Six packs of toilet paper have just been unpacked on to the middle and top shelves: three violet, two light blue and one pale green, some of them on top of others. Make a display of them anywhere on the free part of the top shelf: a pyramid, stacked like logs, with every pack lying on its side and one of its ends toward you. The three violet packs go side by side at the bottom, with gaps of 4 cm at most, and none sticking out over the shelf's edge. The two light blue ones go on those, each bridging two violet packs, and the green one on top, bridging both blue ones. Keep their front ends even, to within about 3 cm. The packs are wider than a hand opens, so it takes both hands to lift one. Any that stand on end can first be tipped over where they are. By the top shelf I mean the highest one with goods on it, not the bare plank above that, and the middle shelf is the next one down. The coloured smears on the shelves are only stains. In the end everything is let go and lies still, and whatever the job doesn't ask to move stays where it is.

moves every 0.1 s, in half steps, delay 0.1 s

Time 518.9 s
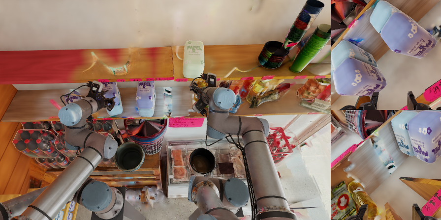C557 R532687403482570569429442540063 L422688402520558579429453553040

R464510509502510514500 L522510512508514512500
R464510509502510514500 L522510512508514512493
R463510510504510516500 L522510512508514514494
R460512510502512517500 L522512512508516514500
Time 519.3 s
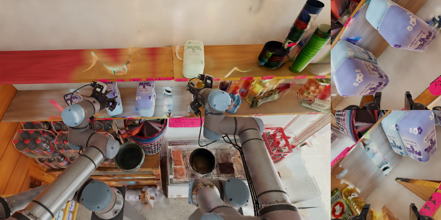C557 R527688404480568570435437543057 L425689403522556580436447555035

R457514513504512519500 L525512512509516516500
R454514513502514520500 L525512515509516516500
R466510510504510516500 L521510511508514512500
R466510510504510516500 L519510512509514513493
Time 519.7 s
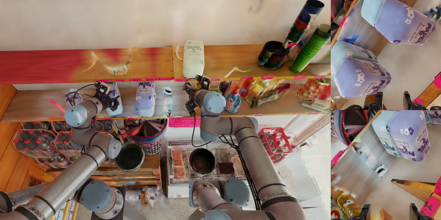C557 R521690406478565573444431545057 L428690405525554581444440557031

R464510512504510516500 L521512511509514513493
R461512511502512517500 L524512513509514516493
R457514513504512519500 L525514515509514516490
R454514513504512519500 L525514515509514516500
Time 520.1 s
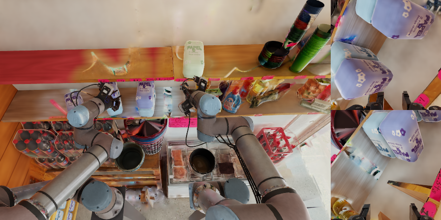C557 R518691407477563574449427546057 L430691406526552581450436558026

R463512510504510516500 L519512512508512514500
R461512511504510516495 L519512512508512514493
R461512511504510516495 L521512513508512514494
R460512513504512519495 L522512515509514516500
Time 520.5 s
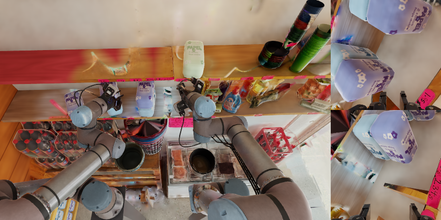C557 R513693409476560576457423547057 L433693408527551582457431558021

R457514513504512519490 L522512515511514517500
R456514514504512519500 L524514516511514517500
R461512511504510516500 L519512512509512516500
R463512513504510516500 L519512512509512516493
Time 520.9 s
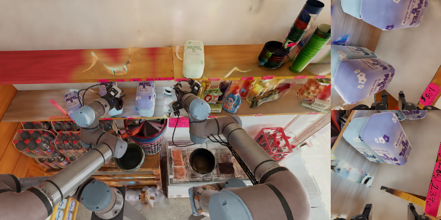C557 R508694410476557578465420548051 L435694410529549582465426557017

R463512513504510516500 L518514513509512516493
R460512516505510517500 L519514515509512516493
R457512516505510517500 L521516516509512516490
R456512517506510519500 L521516516511512517500
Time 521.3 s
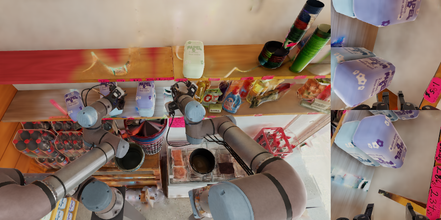C557 R503696412475555580472417548047 L437695411529548583473421555012

R460510516507510516500 L518514516511510514500
R460512516507510516500 L518514516511510514493
R461512517507510516500 L516516518511510514495
R460514519507510516500 L515516519512510516500
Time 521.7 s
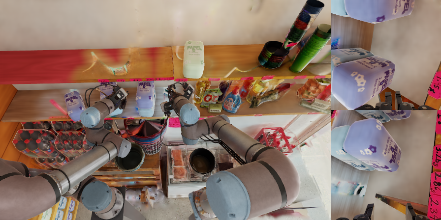C557 R497698414475550583481414547047 L440697413530546584481417552007

R460514519507508516500 L515518519512510516500
R457514518508508517500 L515518519512510516500
R457516518508508517500 L515518519512510516500
R467512515507508513500 L511514514509506513500
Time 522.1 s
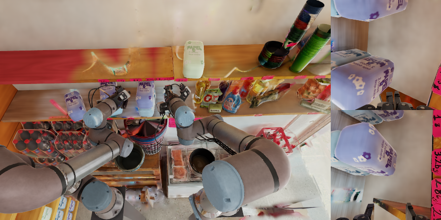C557 R493700415475547585488412545047 L442699416531544584488414549004

R468514516507506510500 L508516517511506512500
R470514520507506510500 L502518520511504509490
R468516522508504509500 L499520523514504509496
R468518524510504510500 L498522524514504509496
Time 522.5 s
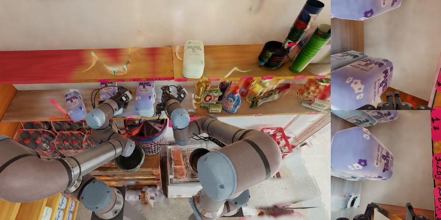C557 R489701417475543587494410543047 L443701418531541586494411545004

R470518523511504509500 L496520523512504507496
R471516522510504507500 L498520521512504507500
R474514519508504506500 L498518518511504506500
R477514519508504506500 L497516517511504506500
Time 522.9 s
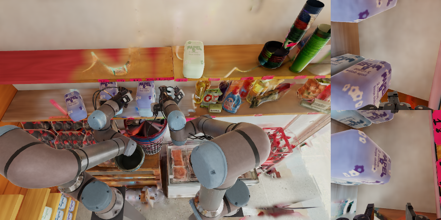C557 R485704420475539589498408540047 L442703420531538587497409540000

R483510514505502506500 L498514513507502504500
R485510514506502503500 L495512513507502504500
R488510514506502503500 L494512514507502502500
R488510514507502502500 L493512512507502502500
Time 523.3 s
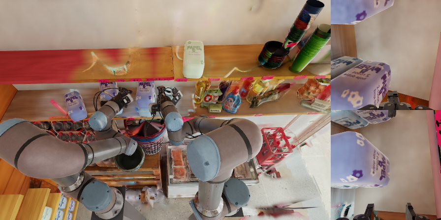C557 R483705422475536590500407537047 L442705422531535588500407537000

R490508512507500502500 L491510514506500500500
R490508512506500500500 L493510512506500500500
R491508511 L493508512
R491508511506500500500 L494508511506500500500
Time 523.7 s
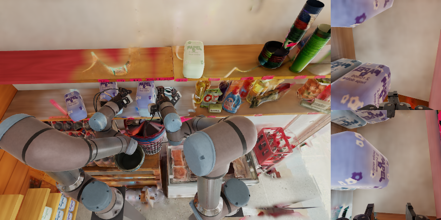C557 R482707423475534591501406535047 L441706424532533589500406534000

R494506511 L494508511
R494506511 L495506510
R494504508504500499500 L494506508504500499500
R494504508 L496506507
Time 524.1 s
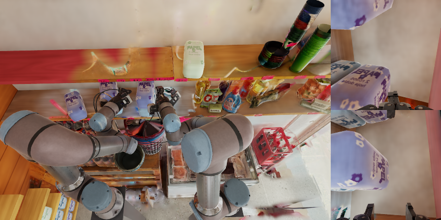C557 R481708425475532591501406533047 L440707425532531590500405533000

R496504507504500499500 L496506507
R496504507 L496504507503500500500
R496504507 L496504507
R496504507503500500500 L496504507503500500500
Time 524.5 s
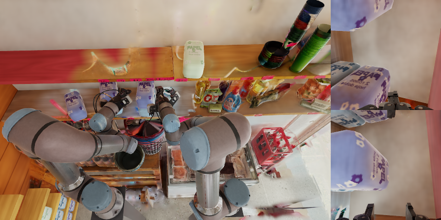C557 R480708425475531592500405532047 L440708426532530590500405532000

R496504507 L496504507
R496504507503500500500 L496504507503500500500
R496504507504500499500 L497504508503500500500
R496504507 L498504507504500502500
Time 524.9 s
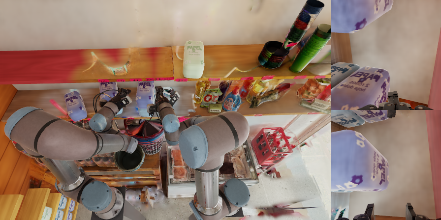C557 R480709426475530592500405531047 L439708426532529590500405531000

R496504507506500500500 L498506507
R496502504 L498504504
L498502504
hold
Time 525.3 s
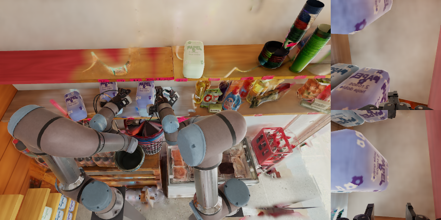C557 R479709427475529593500404530047 L439709427532528591500404530000

hold
hold
hold
hold
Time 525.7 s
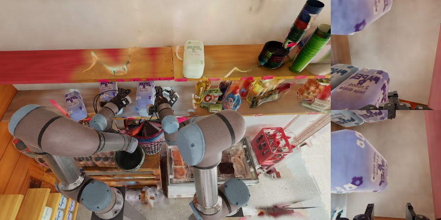C557 R479709427475528593500404529047 L439709427531528591500404529000

hold
R501510507 L500510506
R500520514 L501520513
R499530520 L504530519
R498536524 L505536523
R498538524 L505540526
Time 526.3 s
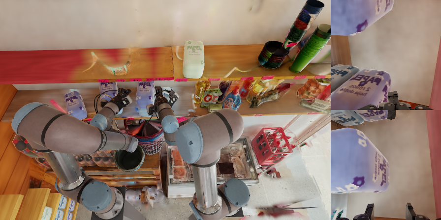C557 R479712428475528593500404529047 L439711429531528591500404529000

R498540527 L505542526
R498540527 L505542526501502499500
R498542527 L505542526
R498542527 L505542526
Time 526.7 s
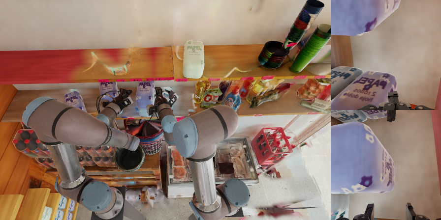C557 R479716431475528593500404529047 L440716432532528591500404529000

R498542527 L505542526
R498542527 L505542526
R496542528497502500500 L505542526
R498532521 L505532520
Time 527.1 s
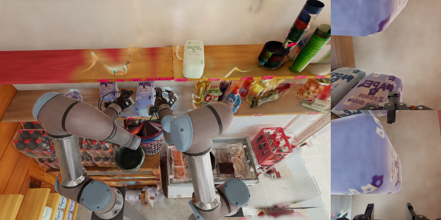C557 R478721435475528593500404529047 L440721435532527591500404528000

R497532520 L505530520
R498530518 L504530519
R498532521 L505530520
R498530521 L504530519
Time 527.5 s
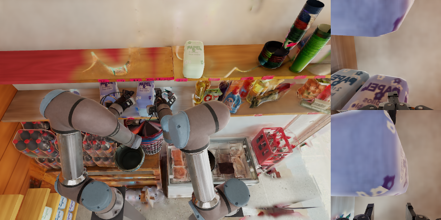C557 R478725437476529593500404530047 L441725438532527591500404528000

R499530520 L504530519
R498524516 L504524516
R498522516 L504522513
R497520514 L504520513
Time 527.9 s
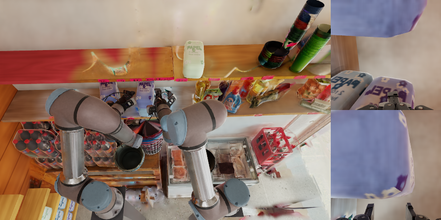C557 R477729439476529593500405530047 L441728440532527591500404528000

R498520513 L505520511
R497518511 L505518511
R497516511 L504516510
R498516510 L504516510
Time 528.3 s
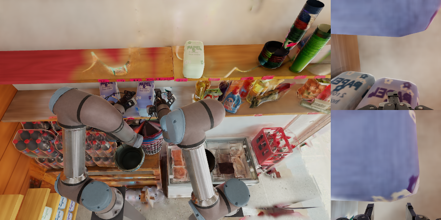C557 R477731441476529593500405530047 L442730441532527591500404528000

R498514510 L503514509
R497512508 L504512507
R497510508 L505510506
R496510507 L505508506
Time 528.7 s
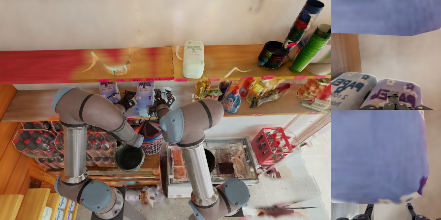C557 R476732442476529593500405530047 L442732442532527591500404528000

R496508504 L507508504
R496508504 L506508503
R496506504 L506508503
R497506503 L504506502
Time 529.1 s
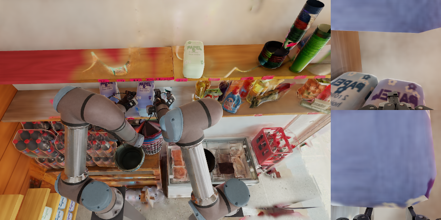C557 R476733443476529593500405530047 L443733443532527591500404528000

R496504501 L504504502
R496502501 L507502502
R493502501 L508500500
R493500501 L508500500
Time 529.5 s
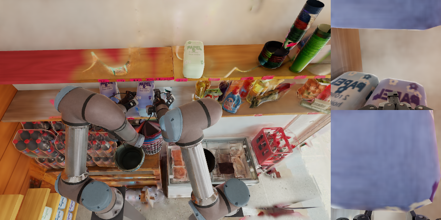C557 R475734443476529593500404530047 L443734443532527591500404528000

R492502500 L508500500
R492502500 L507500499
R492502500 L507500499
R492502500 L507500499
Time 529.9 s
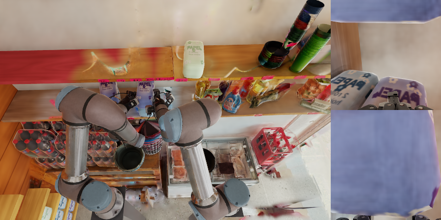C557 R475734443476529593500404529047 L444733443532527591500404528000

R493502498 L507500499
R493502498 L507500499
R493502498 L507500499
R493502498 L507500499
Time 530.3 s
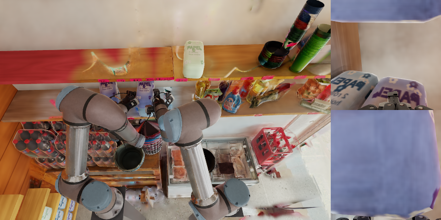C557 R475734443477529593500404529047 L444733443532527591500404528000

R493502498 L509500497
R493502498 L509502497
R494502497 L509502497
R494502497 L509500497
R493494487 L509492486497502500500
R494486476 L509484478
R496468455494498500500 L511468457492504500500
R498452436490500501500 L512452440492504500500
R498440419487500501500 L512438423486504500500
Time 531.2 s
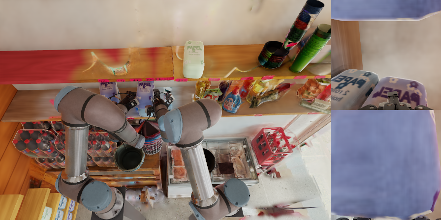C557 R475732440477530593500405531047 L444731440532529590500405530000

R500432407484502501500 L514430410484506501500
R500426398483502502500 L514426401482506501500
R501424392480502502500 L515424399480506499500
R501424390477500502500 L513424394479506501500
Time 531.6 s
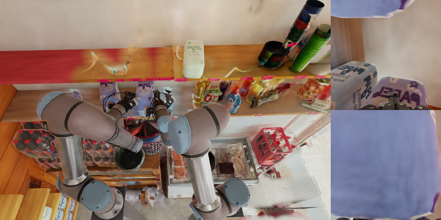C557 R476723430479536591501407537047 L445723430532535588501407537000

R501422387477500502500 L515424393477506499500
R501422387477500502500 L513424391477506499500
R501424387477500502500 L515426390477504499500
R501424387477500502500 L513426389477504499500
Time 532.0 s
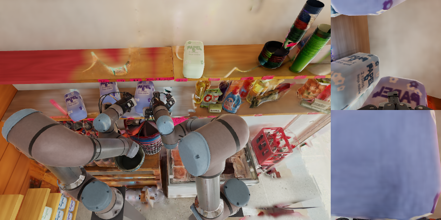C557 R477715419479543588502410544047 L446715420533542584502410544000

R501424387477500502500 L513426389477504499500
R500442412483500502500 L511444415483504499500
R498460439489498502500 L509464439489504500500
R496476463494498503500 L507480463494504500500
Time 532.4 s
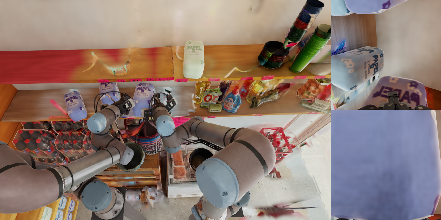C557 R477707407480551584503415552047 L447706408534549580502414551000

R495486480 L508492479
R493492487 L506498489
R495496491 L506500492
R493496493 L506502495
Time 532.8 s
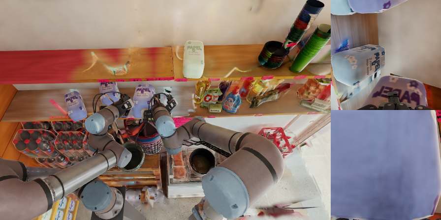C557 R478705404480552583503416554047 L447704405534550579502415553000

R495496494 L506502495
R495496494 L506502495
R497478470494500503500 L508482471493502501500
R498458445489500502500 L509462445489504500500
R500436424486500502500 L511440427484504501500
R503418412486502502500 L513422417484506501500
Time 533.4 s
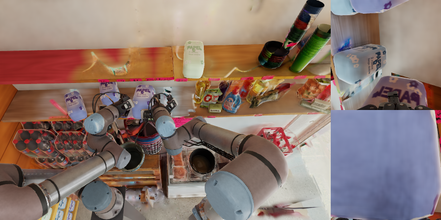C557 R478702400480554582503417556048 L447702401534553578503417555000

R501400422489502502500 L511404427489504500500
R501386436491500503500 L510392438492504500500
R498376460497498503500 L507382461
R496370481 L506374478499502499500
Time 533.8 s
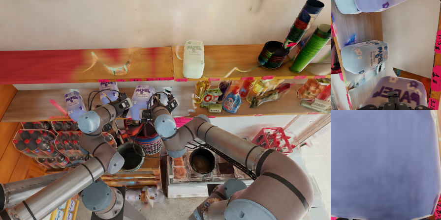C557 R479691391481558579504420560048 L448690393535556575504419559000

R496368501504496502500 L504374496501500499500
R492368515507494502500 L503374509506498497500
R493372531510492502500 L502378523509498497500
R492374544510492502500 L502380534510496499500
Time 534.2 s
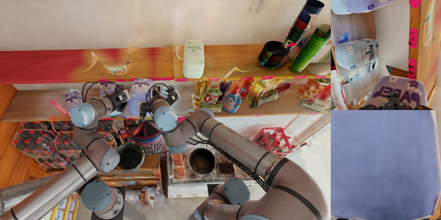C557 R479677392480557580503419559048 L448676393534555576503419558000

R491388552513492502500 L501394545513496499500
R491400558513492502500 L501406554513496499500
R491428546510494502500 L501436542508498500500
R492452532507496502500 L503460530
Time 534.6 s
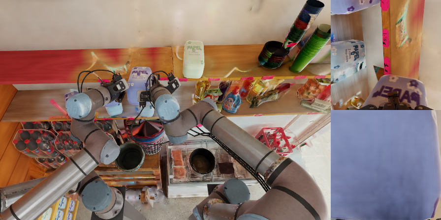C557 R478664398478553582502416555048 L448663399533551579501416554000

R494472517 L504478516
R494484508 L505490506
R494490503 L507496502
R494494500 L506500500
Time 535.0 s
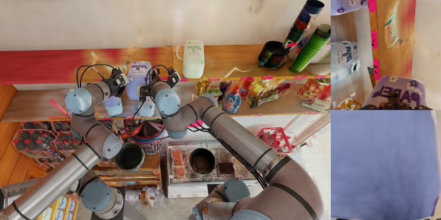C557 R478660401478551583501415553048 L447659402532550581501415552000

R496496498 L506502497
R494496497 L506502497
R494496497 L506502497
R494490508501498501500 L505496506501502499500
R494486517504496502500 L505490517504500499500
R493482528507496502500 L503488527
R493482537508496500500 L505488534507500499500
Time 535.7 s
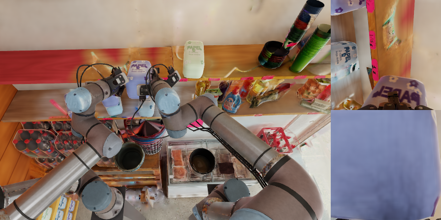C557 R478659402478551583501415552048 L447658403532549581501414552000

R492482541510496502500 L504488540507500499500
R493484545510498502500 L504488543508502500500
R493484545510498502500 L504488543508502500500
R492488535507498502500 L505492534507502499500
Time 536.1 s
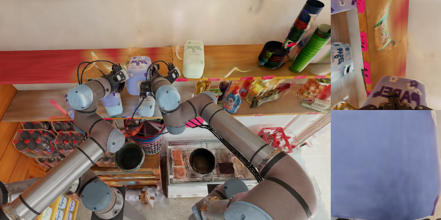C557 R478657408477547585501413549048 L447656408531546583500412548000

R492490535507498502500 L505496534507502499500
R493494537507498502500 L504498537507502499500
R493496539507496502500 L504500540507502499500
R492498544508496500500 L504502543507502499500
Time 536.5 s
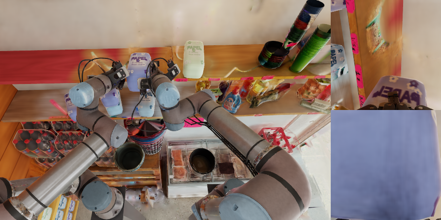C557 R478657412477545586501412547048 L447656412531544584500411546000

R493498545508496500500 L504502545507502499500
R491498546508496500500 L504502545508502500500
R491500546508498500500 L506502547508502500500
R491500546508498500500 L504502545508502500500
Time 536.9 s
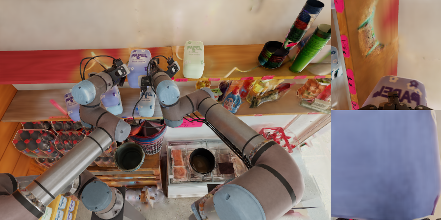C557 R477657418477542588500410543048 L447656418531541586500410543000

R491502546508498500500 L504504545507500499500
R491502546507496502500 L506504544507500499500
R491504546507496502500 L506506544507500499500
R491504546507496502500 L506506544507502499500
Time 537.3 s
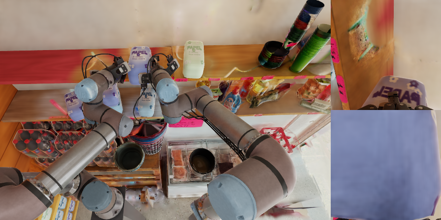C557 R477657424477539589500408540048 L447656424530538587500408540000

R491506546507496502500 L504506545507502499500
R491506546507496502500 L504506545507502499500
R491506546508496500500 L504506545507502499500
R492506544508496500500 L506506544508502500500
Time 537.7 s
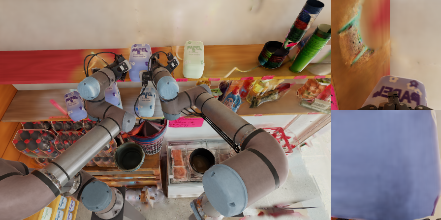C557 R477658430476536590500407538048 L446657429530535589500407537000

R492508544507498502500 L506508544507502499500
R492510544507498502500 L506510544507500499500
R492512544507498502500 L506512544507500499500
R492514544506496500500 L506514544506500500500
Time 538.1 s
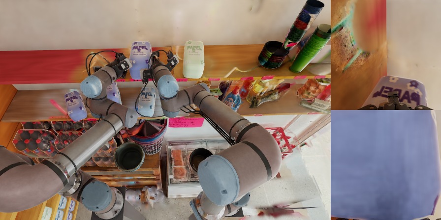C557 R477659436476533591500406534048 L446659436530532590499406534000

R490514545506496500500 L504514543
R490514545506496500500 L504514543506502500500
R490514542506496500500 L504514543
R490514539504496502500 L504514540506502500500
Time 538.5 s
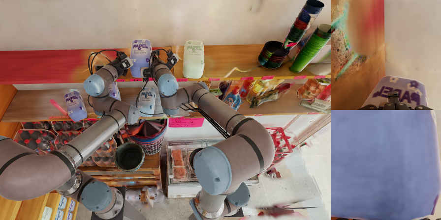C557 R477660441475531592500405532048 L446660441529531591500405532000

R492510529 L506510530
R491512525 L505512526
R491512522 L506512521
R492514521 L506514521
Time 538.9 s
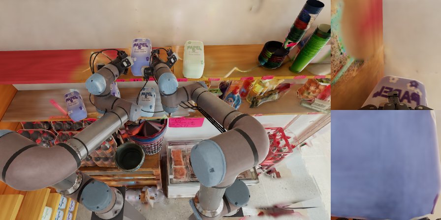C557 R476662446475530592500405531048 L446662445529529591500405530000

R492514521 L506514521
R491514520503498500500 L508514520
R492514518 L506512519
R492512515 L507512516501502499500
